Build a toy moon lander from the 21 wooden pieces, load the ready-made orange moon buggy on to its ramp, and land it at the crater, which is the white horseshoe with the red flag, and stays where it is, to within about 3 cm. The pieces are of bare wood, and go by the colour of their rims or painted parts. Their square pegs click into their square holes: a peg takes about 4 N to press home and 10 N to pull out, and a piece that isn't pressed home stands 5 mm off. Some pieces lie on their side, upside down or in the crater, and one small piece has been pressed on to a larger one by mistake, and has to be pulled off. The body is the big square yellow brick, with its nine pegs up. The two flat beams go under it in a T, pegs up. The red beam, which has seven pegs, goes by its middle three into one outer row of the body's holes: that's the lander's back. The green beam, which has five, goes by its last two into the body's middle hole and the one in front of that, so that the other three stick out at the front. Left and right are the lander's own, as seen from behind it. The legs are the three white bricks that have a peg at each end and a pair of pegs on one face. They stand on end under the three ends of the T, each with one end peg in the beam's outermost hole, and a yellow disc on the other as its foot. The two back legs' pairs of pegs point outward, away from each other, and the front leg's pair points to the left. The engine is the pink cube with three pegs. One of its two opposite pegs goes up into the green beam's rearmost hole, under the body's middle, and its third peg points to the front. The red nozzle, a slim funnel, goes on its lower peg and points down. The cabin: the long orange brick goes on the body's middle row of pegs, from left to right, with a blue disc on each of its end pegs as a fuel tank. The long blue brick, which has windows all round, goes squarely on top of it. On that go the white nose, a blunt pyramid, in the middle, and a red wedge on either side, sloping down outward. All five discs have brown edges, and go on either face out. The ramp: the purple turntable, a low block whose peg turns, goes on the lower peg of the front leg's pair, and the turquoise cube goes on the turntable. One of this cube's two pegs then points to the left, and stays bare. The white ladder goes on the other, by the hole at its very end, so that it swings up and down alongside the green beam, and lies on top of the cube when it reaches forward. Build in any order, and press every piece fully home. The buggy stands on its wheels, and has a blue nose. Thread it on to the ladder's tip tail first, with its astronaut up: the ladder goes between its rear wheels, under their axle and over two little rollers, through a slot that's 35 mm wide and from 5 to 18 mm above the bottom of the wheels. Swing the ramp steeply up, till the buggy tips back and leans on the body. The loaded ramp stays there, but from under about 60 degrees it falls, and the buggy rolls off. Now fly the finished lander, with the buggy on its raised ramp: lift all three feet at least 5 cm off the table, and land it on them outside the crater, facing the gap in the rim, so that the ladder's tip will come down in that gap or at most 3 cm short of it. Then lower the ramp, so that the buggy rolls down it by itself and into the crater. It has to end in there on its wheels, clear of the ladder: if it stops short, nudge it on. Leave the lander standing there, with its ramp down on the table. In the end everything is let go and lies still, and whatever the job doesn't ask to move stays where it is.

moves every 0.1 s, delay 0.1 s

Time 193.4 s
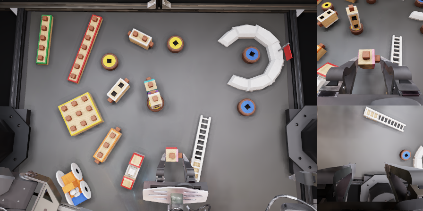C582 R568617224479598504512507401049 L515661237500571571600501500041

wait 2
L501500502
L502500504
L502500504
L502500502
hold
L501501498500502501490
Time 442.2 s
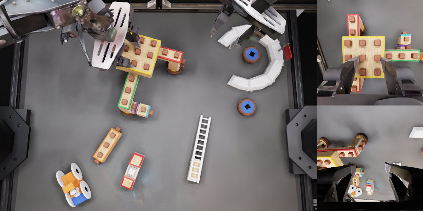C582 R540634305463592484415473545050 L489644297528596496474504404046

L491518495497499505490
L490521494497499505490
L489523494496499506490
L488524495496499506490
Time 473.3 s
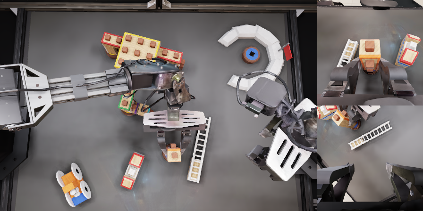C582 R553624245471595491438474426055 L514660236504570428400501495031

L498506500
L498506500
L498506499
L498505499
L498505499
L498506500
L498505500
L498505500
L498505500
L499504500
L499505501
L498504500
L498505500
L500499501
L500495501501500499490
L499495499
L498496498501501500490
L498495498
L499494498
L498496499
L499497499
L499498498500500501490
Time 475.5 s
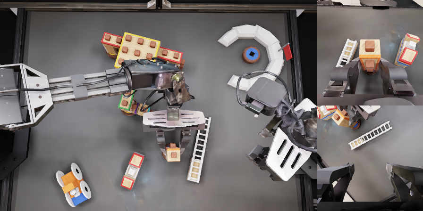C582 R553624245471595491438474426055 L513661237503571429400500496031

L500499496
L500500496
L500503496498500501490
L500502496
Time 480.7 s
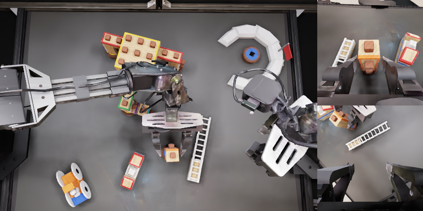C582 R552627249475596492436477426055 L512662236502569428400498496049

R490518555503505490500 L494441514505503492500
R492522564502505489500 L484432514509507487500
R499526570501505488500 L470433515514513481500
R505527570500505488500 L458443517517517479500
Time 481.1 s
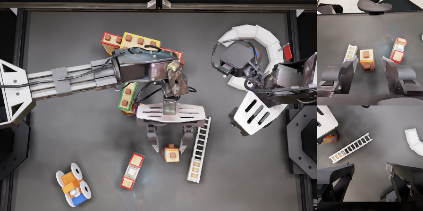C582 R550635269489599496430489429055 L507643240504574433401510505050

R512528568498505488500 L450454518519519479500
R516529566497505489500 L447462518520520480500
R523530563495505490500 L446469519521520481500
R528530561495505490500 L444474519521520482500
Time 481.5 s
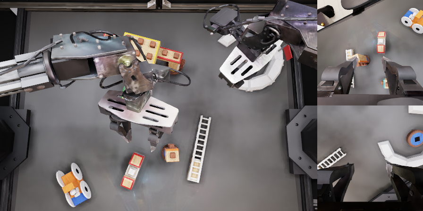C582 R555647292503600492426497433055 L490628244509586450411530536050

R534531558493505491500 L451481517518517486500
R537531554493504492500 L459486515516515489500
R536531543493504494500 L469493513512511492500
R534531533494504496500 L476496511509508494500
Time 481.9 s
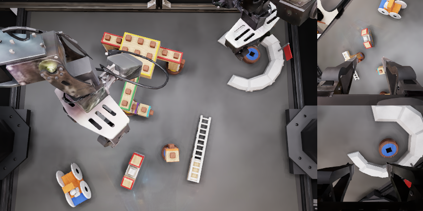C582 R568660311514597482422500438055 L475622248515593465426534559050

R522530517497502498500 L486500508505504497500
R512528506 L494502506
R505522498 L498503505
R504518496 L499504505
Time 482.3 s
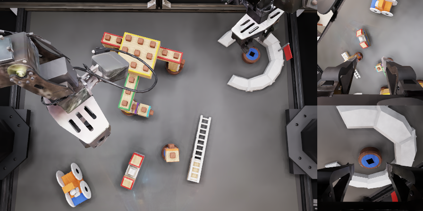C582 R573670315515597479420499440055 L472621249516593468430533563050

R503509497 L499504505
R502503498 L500502505
R501498499 L500502504
R502497499 L500502502
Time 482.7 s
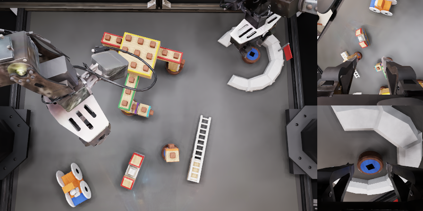C582 R573673315515597479420499440055 L471622250516594469430533563050

R501498499
R501498499
R501497499
R501498500
R500497500
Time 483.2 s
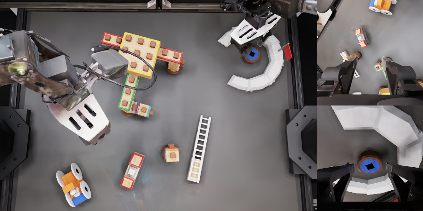C582 R574673314516596479421499439055 L471622250516594469430533563050

R500498500
R500498500
R499498501
R499498501
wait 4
R500504499
R501507499
R502508498
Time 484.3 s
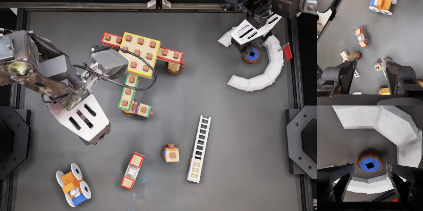C582 R574673314515597480421499439055 L471622250516594469430533563050

R502510497
R503511497
R503511497
R503511496
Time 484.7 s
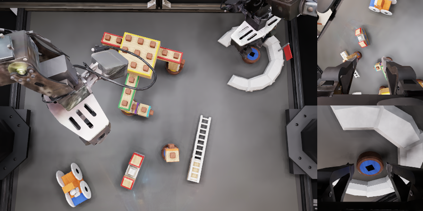C582 R574675314514597481421500439055 L471622250516594469430533563050

R502512496
R502510496
R502508496
R503507497
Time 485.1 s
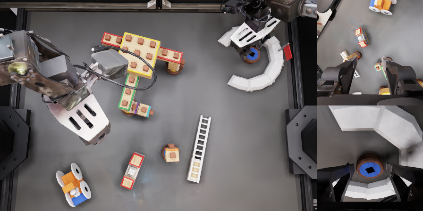C582 R574676314514597481421500439055 L471622250516594469430533563050

R502506497
R502506497
R502506497
R502505498
R501503499
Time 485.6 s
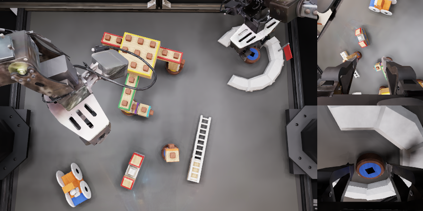C582 R575677313515597480421500439055 L471622250516594469430533563050

R501502499
hold
hold
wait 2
R500500500500500500460
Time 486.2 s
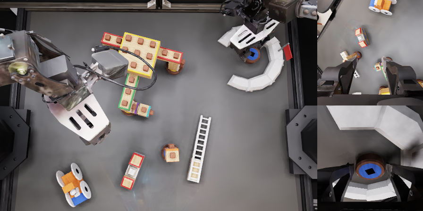C582 R575678313515597479421499439053 L471622250516594469430533563050

R500500500500500500460
R501500500500500500460
R500500500500500500460
R500500499500500500460
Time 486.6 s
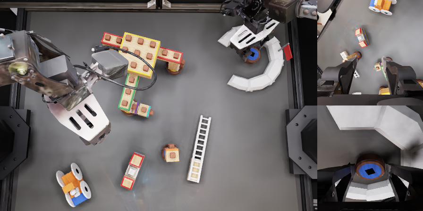C582 R575678313515597479421499439051 L471622250516594469430533563050

R500492500 L494497502502502499500
R500484500 L488495503504504498500
R492472500500495501490 L476491505508507495500
R484461501502490502490 L469487507511509493500
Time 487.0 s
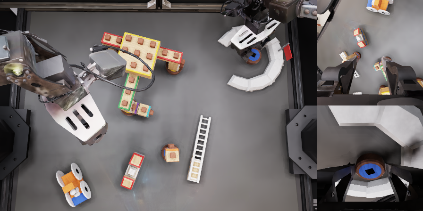C582 R575675312517596477421499438051 L468621251516595472433532568050

R467460496502478503490 L471488507511509494500
R453464490503469504490 L476491506509507496500
R445470484503464504490 L486496503505504498500
R444473480502463503490 L493498500
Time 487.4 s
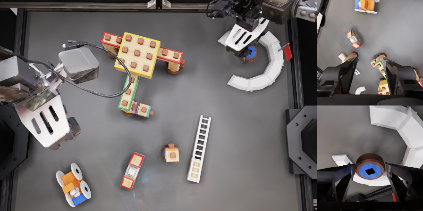C582 R563665309521596483445498417051 L460618253520596481442528576050

R446475477502464503490 L497499500
R447478473502464503490 L498499500
R449480468501464502490 L498500499
R449479465501463502490 L497499499
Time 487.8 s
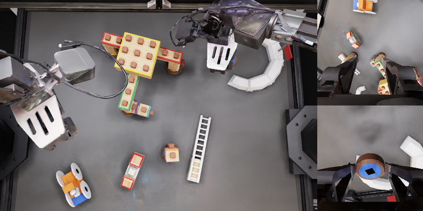C582 R546657299523597494487497401051 L460618253520596481442527577050

R452478460501463501490
R453478456502464502490
R455478451502464502490
R457477448501464502490
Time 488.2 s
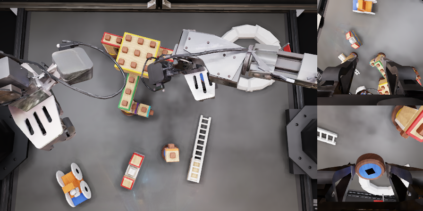C582 R529650282522597507537498407051 L459618253520596481442527577050

R461476444501464501490
R464475441501464501490
R469476439502465501490
R473476438502466501490
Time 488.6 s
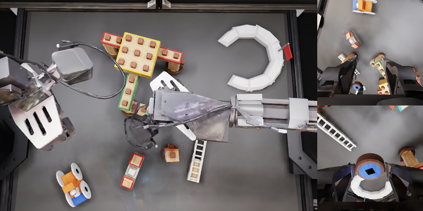C582 R519644264519597515569498428051 L459618253520596481442527577050

R479479443501470501490
R484481448501474501490
R488487456501478501490
R490492461501481502490
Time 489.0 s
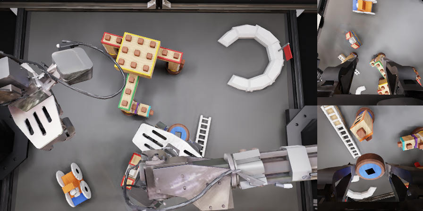C582 R514639246513597522590498455051 L459618253520596481442527577050

R492501471501486502490
R494508479500490502490
R496511488500495501490
R499513494
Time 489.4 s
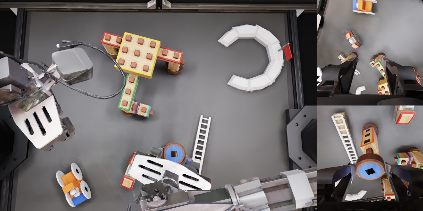C582 R513641238509597524595499468051 L459618253520596481442527577050

R500511497
R500507497
R500503497
R499500497
